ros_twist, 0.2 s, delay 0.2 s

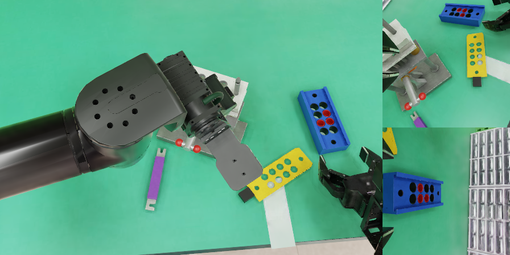R 498 -275 32, 93 15 -34, 16 -99 0, 85. L 502 -1 217, 38 -22 -90, -40 84 -37, 24. Camera 150 52 831, 47 -2 -88, -5 -100 0

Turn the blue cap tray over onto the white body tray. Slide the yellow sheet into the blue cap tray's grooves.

right_twist: {linear: {x: 0.000, y: 0.000, z: 0.000}, angular: {x: 0.00, y: 0.00, z: 0.00}}
right_gripper: {position: 0.086}
left_twist: {linear: {x: -0.062, y: -0.009, z: -0.072}, angular: {x: -0.69, y: 0.44, z: 0.71}}
left_gripper: {position: 0.024}
